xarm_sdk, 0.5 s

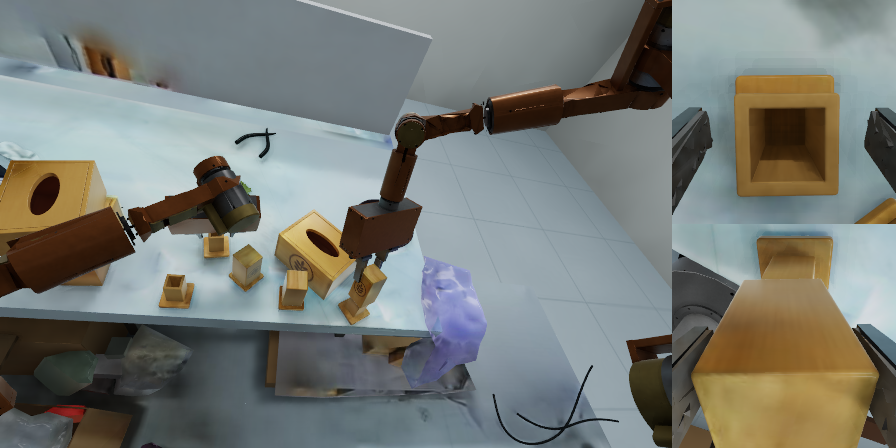R 573 -343 120, -34 10 -94, 15 -97 -16, 42. L 775 -85 58, 34 -6 -94, -15 -99 1, 54. Base. Head -27 53. Camera 332 -20 642, 52 -43 -74, -38 -89 25
right.set_servo_cartesian([572.7, -342.8, 119.7, -170.0, 18.2, 12.2])
right.set_gripper_position(426)
left.set_servo_cartesian([774.5, -85.1, 58.0, 179.6, -19.9, -8.5])
left.set_gripper_position(550)
base.move(0.0, 0.0, 0.0)
head.move(-27.3, 52.7)

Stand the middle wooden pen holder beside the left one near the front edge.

right.set_servo_cartesian([563.6, -336.8, 115.8, -174.2, 14.2, 11.4])
right.set_gripper_position(374)
left.set_servo_cartesian([774.3, -85.5, 49.1, 179.7, -19.9, -8.6])
head.move(-27.2, 52.7)
